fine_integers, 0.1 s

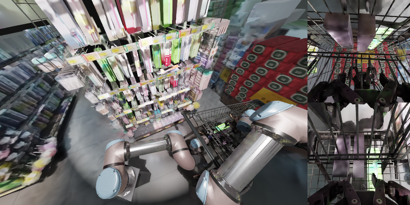R 608 -535 583, -4 9 -99, 85 53 1, 56. L 537 -441 621, 53 -84 -8, 84 54 0, 88. Camera 106 19 1564, 59 25 -77, 24 -96 -13
60817,-53519,58285,-14755,-26770,-958,5552,53714,-44094,62118,8208,15019,-7604,8759

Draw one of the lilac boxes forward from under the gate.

59773,-53105,58294,-14763,-26793,-773,5603,53715,-44098,62139,8200,15020,-7603,8755
